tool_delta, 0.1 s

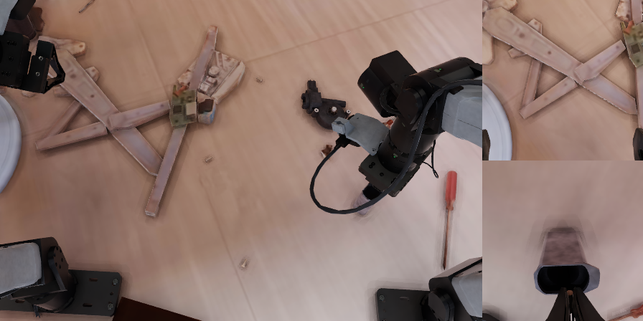R 233 614 291, 1 100 -1, 69 0 73, 6. L -311 460 402, 11 87 48, 97 0 -24, 97. Camera 709, 0 88 48, 100 0 0

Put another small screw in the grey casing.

R500500505500500500494 L500500500500500500501
